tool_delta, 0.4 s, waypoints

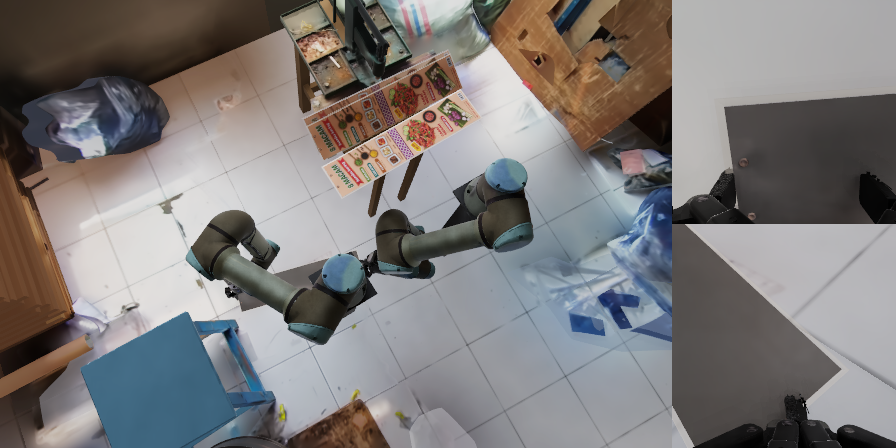R 117 2232 461, -59 77 26, 41 0 91, 0. L -386 2230 311, 15 96 -23, 97 -10 22, 88. Camera 2247, 0 96 27, 100 0 0

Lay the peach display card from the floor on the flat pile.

R500500500 L497502492492510506500
